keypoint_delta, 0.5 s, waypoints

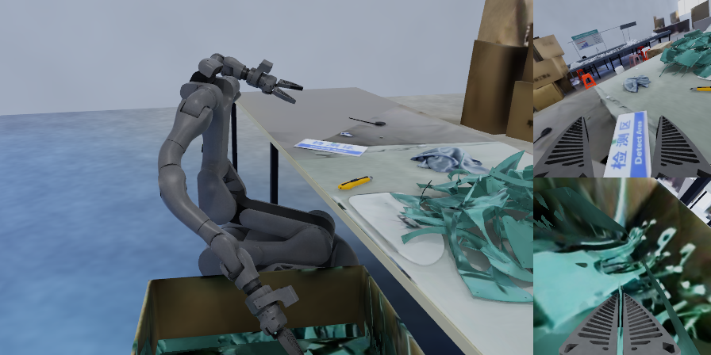R 103 939 1053, 56 66 -50, -26 -43 -86, 4. L 138 374 2113, 92 34 -20, -31 29 -91, 119. Base. Camera 619, 0 34 94, 100 0 0

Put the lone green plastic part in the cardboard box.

R502502500499498496501502504 B499500501
